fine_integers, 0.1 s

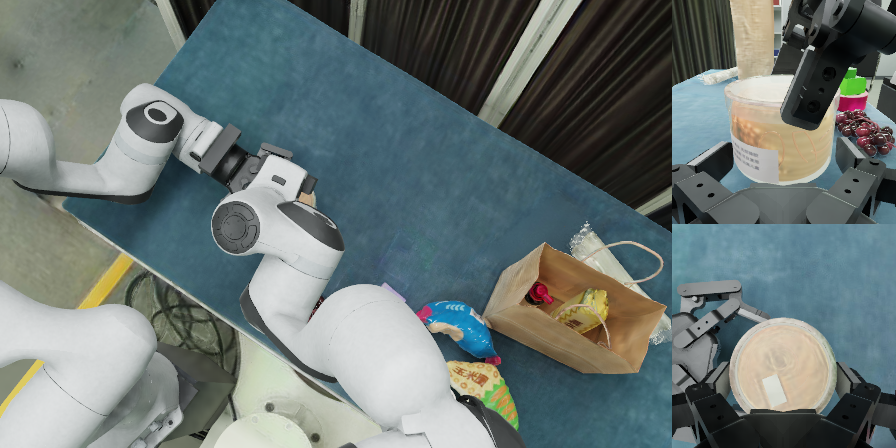R 411 216 119, 36 6 -93, 17 -99 0, 81. L 414 231 73, 4 -99 -16, -100 -4 1, 85. Camera 202 -32 1377, 18 13 -98, 59 -81 0
41115,21610,11894,-30444,-2589,-5747,8070,41428,23125,7297,13598,-12934,11457,8479

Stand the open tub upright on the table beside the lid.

41233,21807,12179,-30405,-2612,-5845,6551,41683,21336,7735,13431,-12651,11817,8500
